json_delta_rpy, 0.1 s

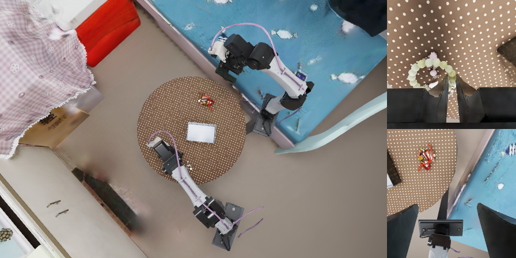R 279 -354 307, 48 2 -88, 1 -100 -1, 87. L 373 75 61, 20 -22 -95, -33 -93 14, 11. Camera 272 69 1405, 5 -11 -99, -93 -36 -1

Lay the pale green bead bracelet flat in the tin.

{"left": {"position": {"x": 0.5, "y": 0.2, "z": 0.1}, "rotation": {"roll": 0.1, "pitch": 0.0, "yaw": 0.0}, "grip": 0.00}}
